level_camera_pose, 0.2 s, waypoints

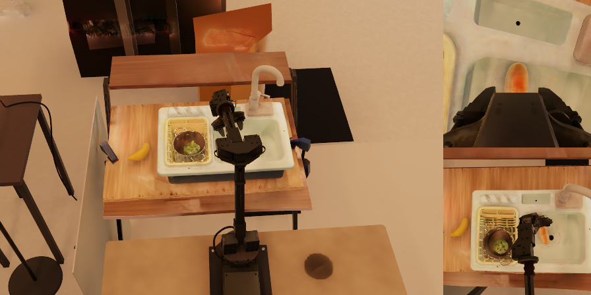R 27 1103 1004, 18 97 15, 93 -22 28, 48. Camera 1166, 0 76 64, 100 0 0
R507776501518597515593478528048

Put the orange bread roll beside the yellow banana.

R509779498510599508595488529049
